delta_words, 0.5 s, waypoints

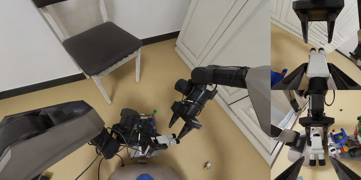R 159 440 68, -43 66 -61, -18 60 78, 58. L 109 474 31, 92 39 -9, 18 -61 -77, 50. Camera 823, 0 86 51, 100 0 0

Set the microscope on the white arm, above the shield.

R left 18 down 35 near 31 tipnear 1 ccw 1 open 1 L right 0 tipaway 0 close 16
